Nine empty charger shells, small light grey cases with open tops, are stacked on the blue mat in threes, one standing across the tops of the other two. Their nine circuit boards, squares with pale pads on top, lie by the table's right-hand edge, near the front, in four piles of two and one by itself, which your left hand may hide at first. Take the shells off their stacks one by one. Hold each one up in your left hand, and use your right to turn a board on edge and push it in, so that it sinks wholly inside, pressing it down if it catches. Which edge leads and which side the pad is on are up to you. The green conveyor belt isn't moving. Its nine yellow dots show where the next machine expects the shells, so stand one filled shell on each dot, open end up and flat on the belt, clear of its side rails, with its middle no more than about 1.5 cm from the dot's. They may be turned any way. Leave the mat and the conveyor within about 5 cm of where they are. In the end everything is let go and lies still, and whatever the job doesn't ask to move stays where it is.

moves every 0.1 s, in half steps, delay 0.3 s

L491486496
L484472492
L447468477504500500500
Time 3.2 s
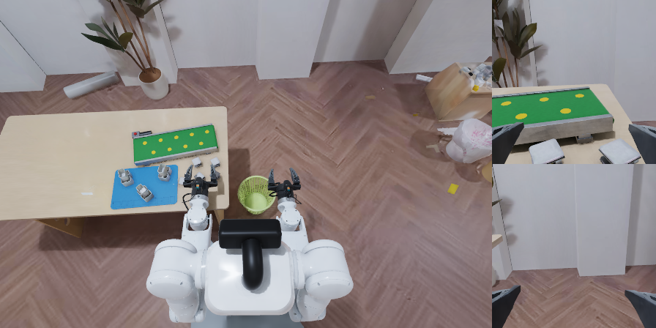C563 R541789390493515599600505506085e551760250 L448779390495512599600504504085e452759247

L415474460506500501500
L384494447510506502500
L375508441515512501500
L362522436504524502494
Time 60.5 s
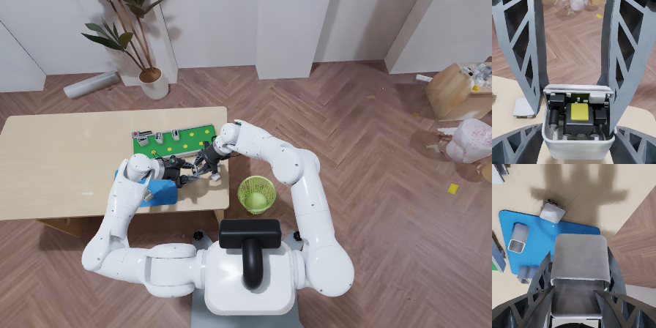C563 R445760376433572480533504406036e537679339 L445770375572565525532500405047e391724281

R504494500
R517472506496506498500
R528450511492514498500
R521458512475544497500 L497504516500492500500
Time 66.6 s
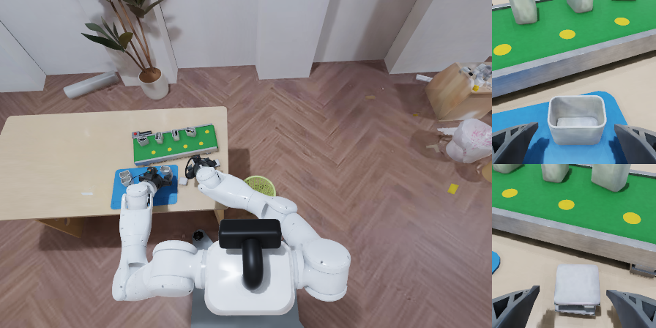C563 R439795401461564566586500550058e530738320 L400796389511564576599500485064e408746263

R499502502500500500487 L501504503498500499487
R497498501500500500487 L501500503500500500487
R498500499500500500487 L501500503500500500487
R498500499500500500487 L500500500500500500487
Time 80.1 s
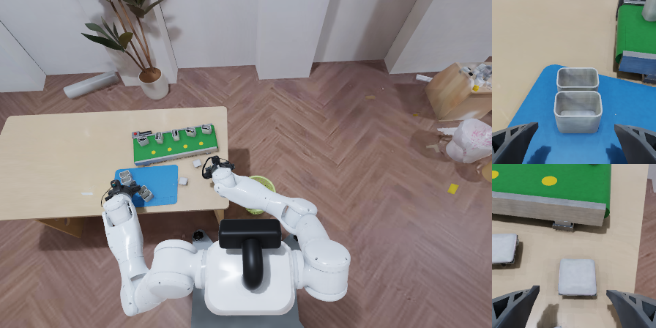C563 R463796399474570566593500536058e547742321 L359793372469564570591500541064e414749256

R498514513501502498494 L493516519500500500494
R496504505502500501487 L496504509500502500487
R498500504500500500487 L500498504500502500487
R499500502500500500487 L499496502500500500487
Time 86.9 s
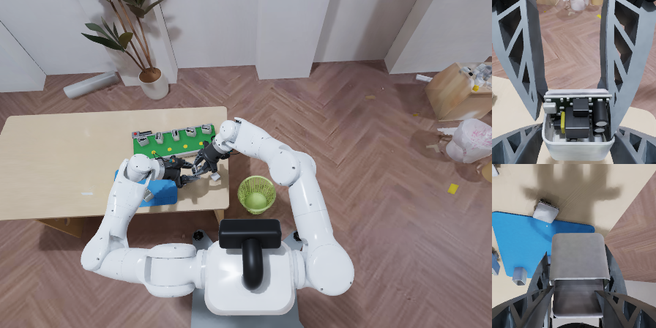C563 R445760376434571475533498406039e535683339 L445770375572565525533500405047e391723281

R517474506498506499500
R531456510495512497500
R532470511479536492500 L489502508500496500500
R527494504465558490500 L480504515500490500500
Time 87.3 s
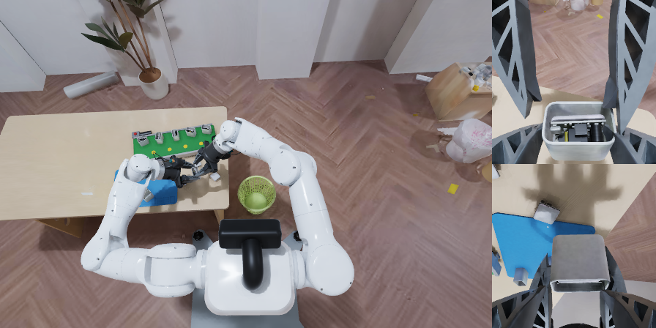C563 R446760376434571476532497405049e536682339 L445770375572565525533500405047e391723281

R528516493450574489500 L450512536498472499500
R528520493442586488500 L423522550498458499500
R529524490437590492500 L400528561498448499500
R528522487440590496500 L393530566498444499500
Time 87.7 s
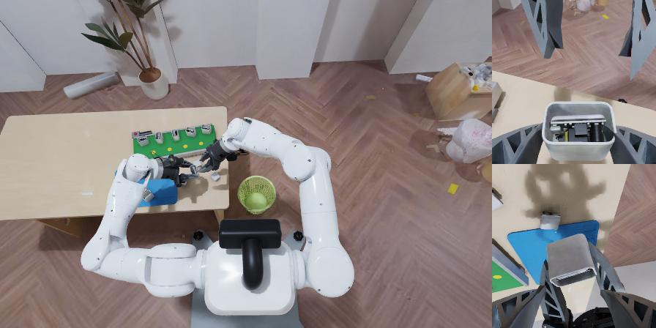C563 R450756378431571483507483402049e544675340 L443770377571565528535501407047e391723281

R531526486438590499500 L390532569498442499500
R527526484437588503500 L392530568498442499500
R528528487437590507505 L391530570498442499500
R528526489439590511505 L392524573501442498500
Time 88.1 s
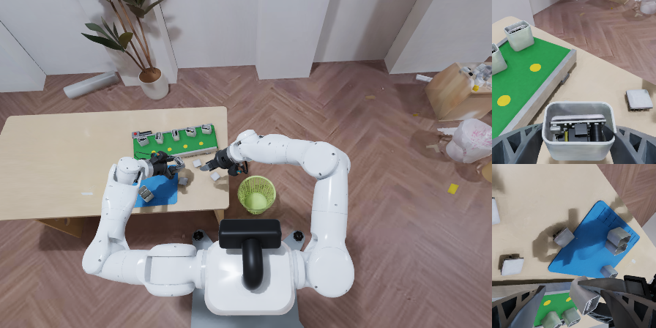C563 R457761379429570502441442443049e559675340 L421775392554565554570501428047e392726279

R527528486440588514500 L393528571501444498500
R526528488440590518500 L397530568501446498500
R525528485440590523500 L421532553501456498500
R525526485441590525500 L445534540501468498500
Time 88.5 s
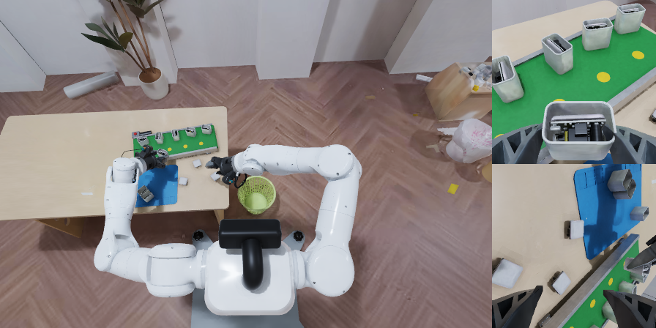C563 R463765379431570519433429520053e569680339 L398781407527565571593501464047e397732284

R524526487443590531500 L473532520498484499500
R522526486444590533500 L491526509
R525530485445590536505 L499516502500500500515
R522526486451590539505 L503512499501500498515
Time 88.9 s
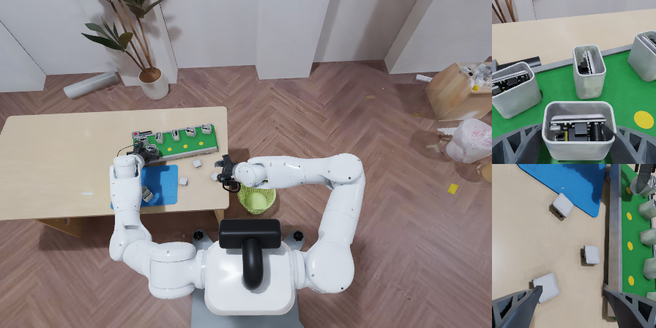C563 R469770379438570535482443580053e577694337 L383788416507565576600500491047e403736292

R520526485456578537500 L503506499500500500510
R516524485464566534500e500578462 L504506497
R510514494478542523500e499542479 L503506499
R500508491488520512500 L503506499
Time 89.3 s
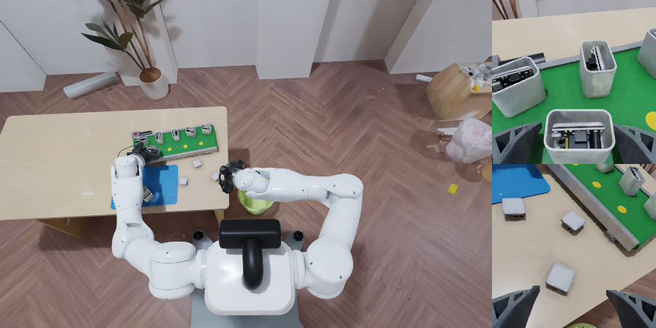C563 R474774379447570548544474586057e582715332 L382790417506564576600500492059e404736294

R496500494496508505500 L504504497
R494498493 L503500499
R495498496
R495500496
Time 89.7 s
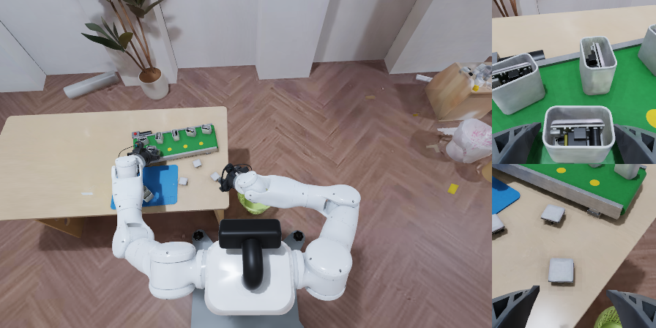C563 R477778378453570553573498568058e582725326 L382791417506565576600500492060e404736294

R495500496
R495500496
R497500496
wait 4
R497504501 L500488496
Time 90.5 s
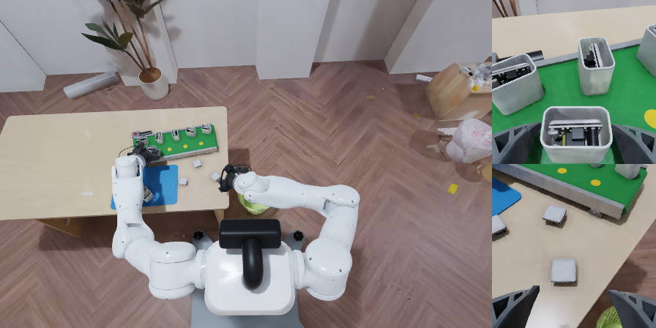C563 R476778377452570553573499568058e582726326 L382791417506565576600500492060e404736294

R492508503 L498476490
R481534511 L491446476
R470554517500498500500 L489426464
R469574514 L471440444
R473578516 L457468428
R485554508 L439494409500492500500
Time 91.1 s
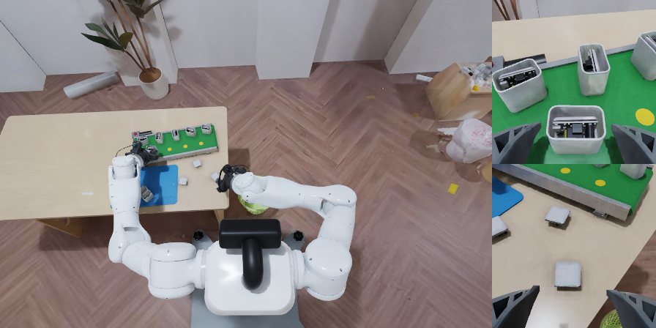C563 R472781378451570552573499569058e579727327 L382784413506565575600500492060e402736289

R496526505 L434498402500482500500
R499506506 L430514396499462502500
R503504504 L430524396499444502500
R503500504 L451548412501446498505
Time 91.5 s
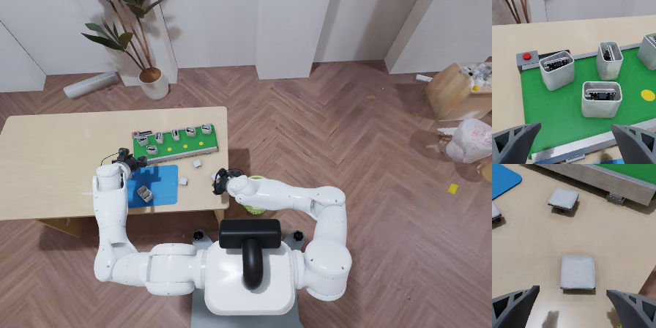C563 R468793380451570551572500569058e572731327 L372777398503564577600500496060e397734275

R503500504 L464556436503452499505
R503500504 L483544465501472498500
R503500504 L497526488501488498500
L494506499
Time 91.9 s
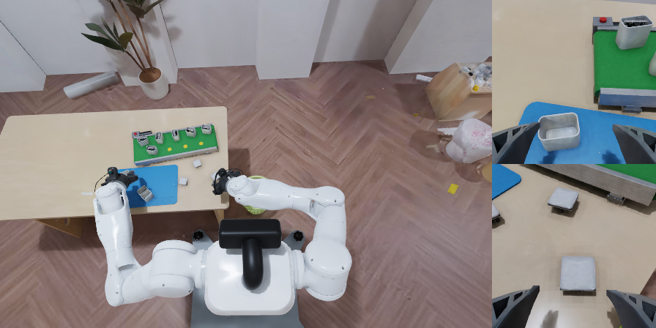C563 R467794380451570551572500569058e572731327 L358784379474564572595501532063e405743261

Le493494497
L500496504e488490497
hold
hold
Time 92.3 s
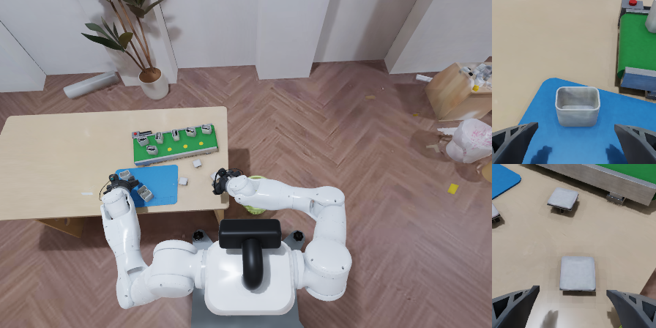C563 R467794380451570552572499569058e572731327 L357790376468565569591500542064e411747259

hold
hold
R499504502 L499502506
R497506505 L498508510
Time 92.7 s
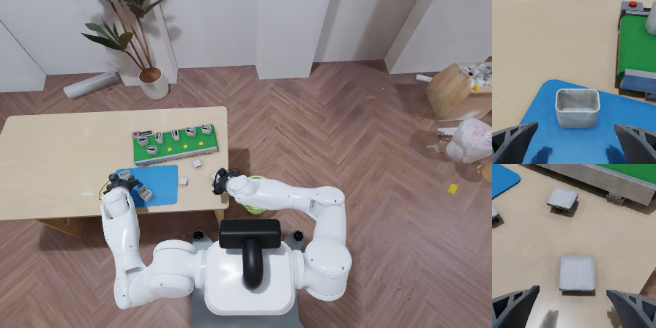C563 R467794380451570552572499569058e572731327 L357789376468564569591500542064e409746259

R488520512 L489524523
R478534518 L483538536
R475544519 L482546542
R476546517 L481546544
R482532509500500500494 L485530531500502500494
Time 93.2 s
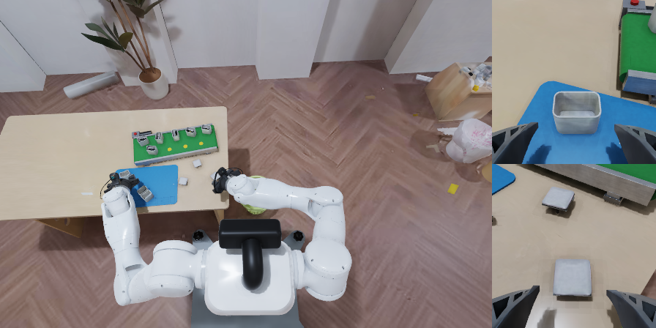C563 R467795382451570552573499569058e571731327 L356792378468564570591500541064e409746261

R489518504500500500494 L491514518500500500494
R493508497497500501487 L495504506500500500487
R495504496497500501487 L498500504500500500487
R495502496500498500487 L500500500500500500487
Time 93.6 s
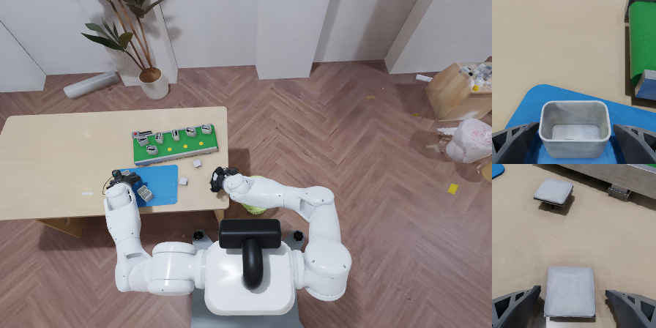C563 R463803387452570553573498569055e564733328 L352800386469564570591500541061e408746271

R495502496500498500487 L500498500500500500487
R495502496498500499487 L500500500500500500487
R495500496497500501487 L500500500500500500494
R497500496499498502494 L498500499500500500494
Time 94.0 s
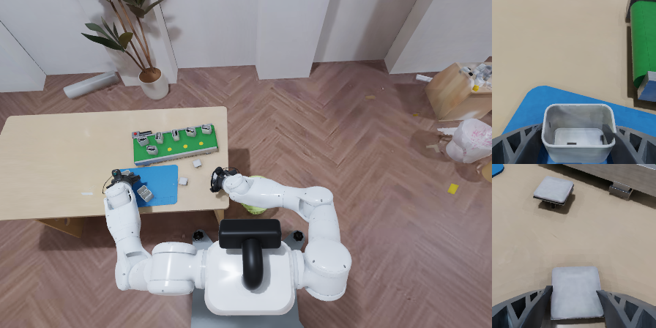C563 R463804387452570553573498569038e563733328 L352801387469564570591500541047e407746272

R499502497500500500494 L498500499500500500494
R501502498500500500494 L500500500500500500504
R499500497500500500504
hold
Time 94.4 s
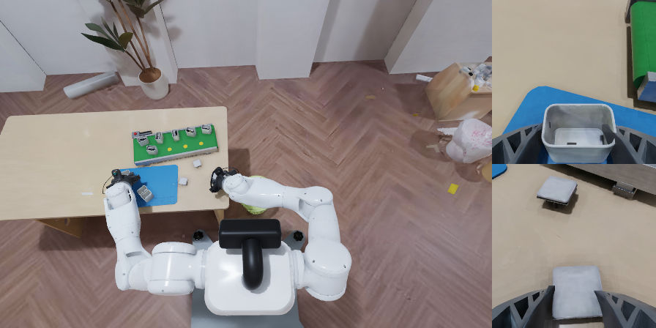C563 R462804387451570552572499569036e563733328 L352801387469564570591500541047e407746272

hold
hold
hold
R500486500502494496500 L504488500
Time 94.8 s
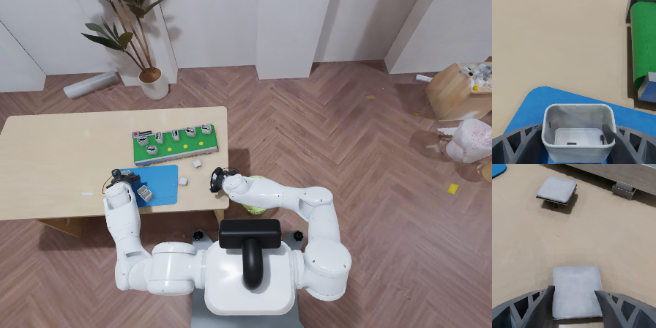C563 R462804387451570552573499569036e563733328 L352801387469564570591500541047e407745272

R500472500504490495500 L509474500500504500500
R500442504518464486500 L542436496502522501500
R501424503530440474500 L571406491500538500500
R502432510542420467500 L604414487499554502500
R499454506550408464500 L624438486501566503500
R504462506556406462500 L634466480499570502500
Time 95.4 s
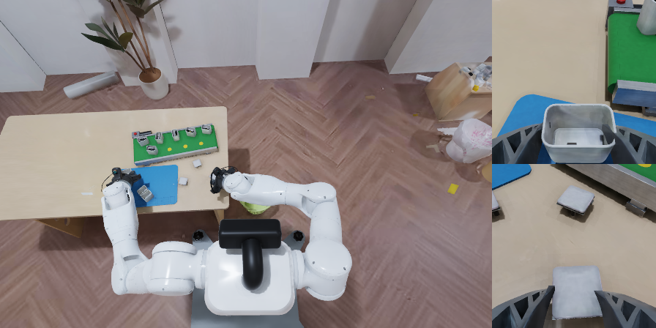C563 R462797385447571547558489581036e565726331 L359792386477565573595499531047e405743267

R498454504557404465500 L632476479498568504500
R494446504558404470500 L635482478496568503500
R497446507561404474500 L636480479497568501500
R496448505561404478500 L633478481499568502500
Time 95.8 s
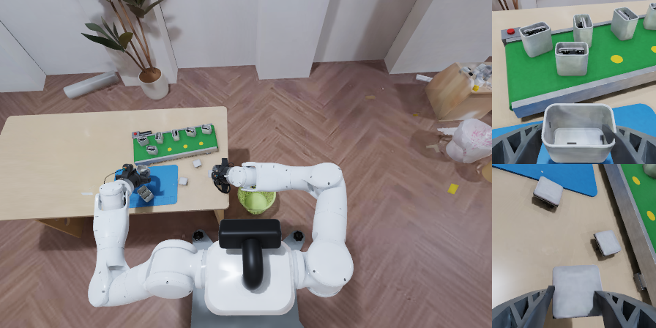C563 R460787384437570533490450586036e567706339 L384780384512563576599499485047e396732259

R496446505561406483500 L632476483501570503500
R496446505563406488500 L631472485501570503500
R493446506564406491500 L630470487501568503500
R493448506564406495500 L614472492502560501500
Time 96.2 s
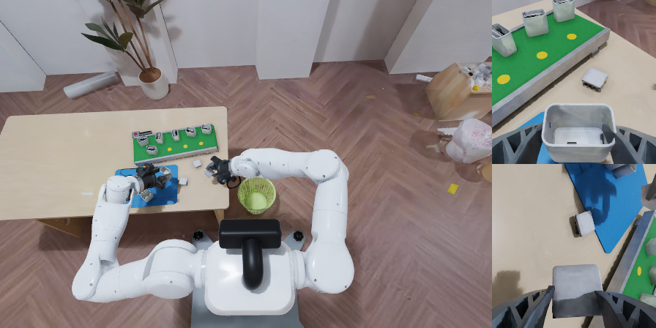C563 R458777383430570515435429529036e562689341 L413776379547564560579499439047e390723263

R491446505563406499500 L601472497503552499500
R494448504563406503500 L564480501502532501500
R491446505563406508500 L532484507502514501500
R488450503560406513500 L509494504
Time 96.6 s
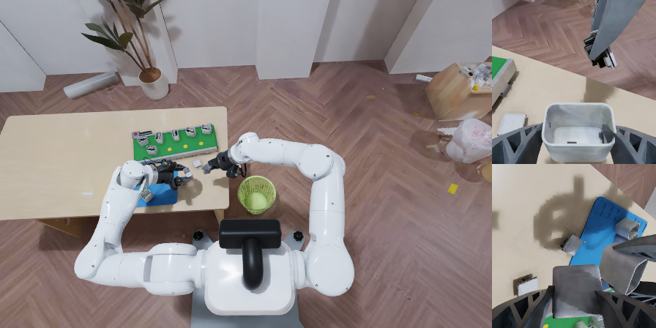C563 R456766381429570496441438448036e555680341 L438772375569565532542499409047e389721275

R482450500559408515500 L504498502
R471468495549426514500
R461482488536442513500
R459502483521466508500
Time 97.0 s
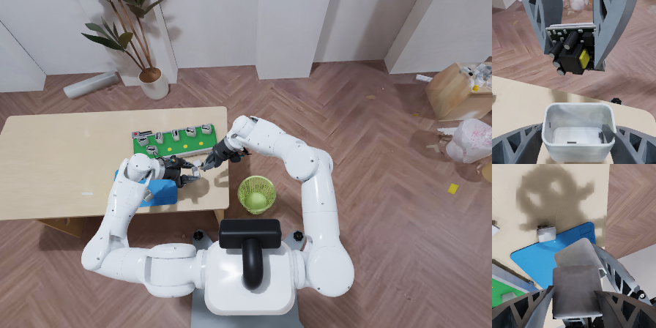C563 R454756380432570477501470405036e545678340 L445770375572565525533500405047e391723281

R460510486510488502500
R476510491
R486504496
R496502503
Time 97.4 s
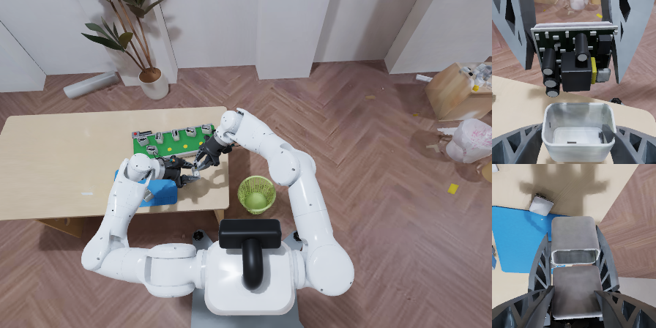C563 R447753377436571470536493407036e534682339 L445770375572565525533500405047e391723281

hold
hold
hold
hold
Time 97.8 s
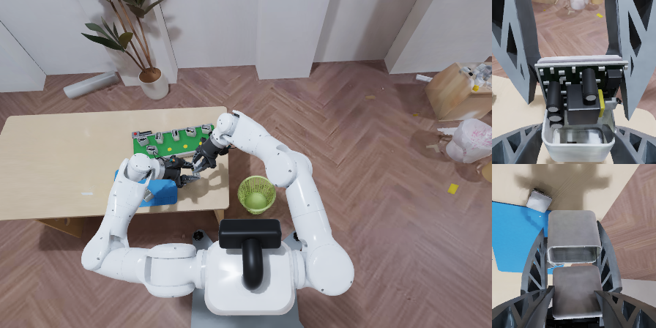C563 R444754375436571470537494407036e532683338 L445770375572565525533500405047e391723281

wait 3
R500498500500506500500
R503498499500510500500
R506500496497508501500
R504504497
R501514498
R501524498
R498526499
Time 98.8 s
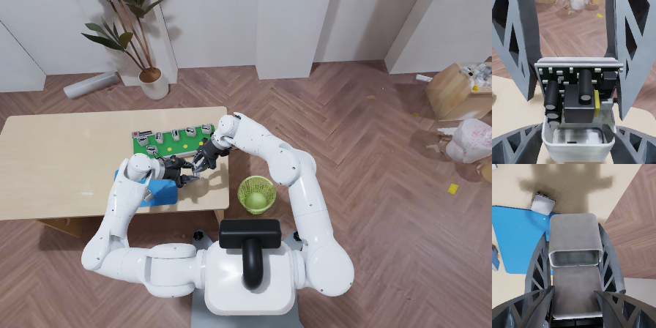C563 R445755376435571473532494406036e534681339 L445770375572565525533500405047e391723281

R498522499
R498514499
R500508500
Re510504502
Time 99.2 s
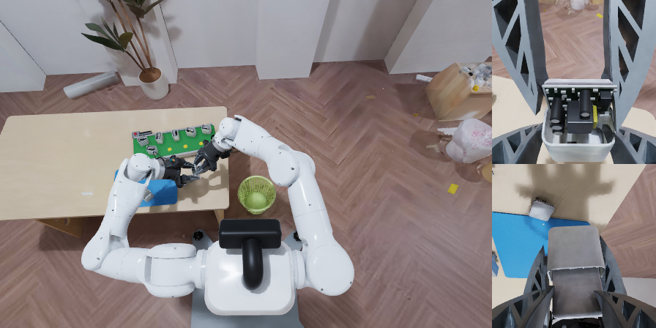C563 R445759376435571473532493405036e534683339 L445770375572565525533500405047e391723281

Re510502502
R497496501
hold
hold
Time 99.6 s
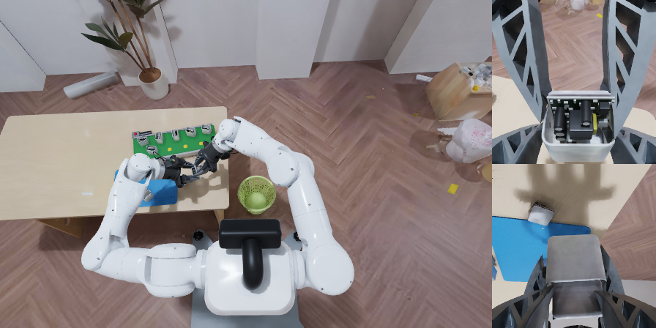C563 R445761375435571473533493406036e534685339 L445770375572565525533500405047e391723281

hold
hold
R500500500500502500514
R502502501500502500514
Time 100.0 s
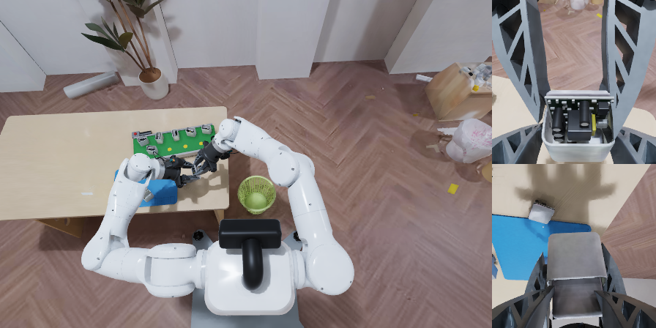C563 R445760376435571473532493406036e534685339 L445770375572565525533500405047e391723281

R503498499500500500509
R502494501
R515474505496506498500
R526456510493512497500
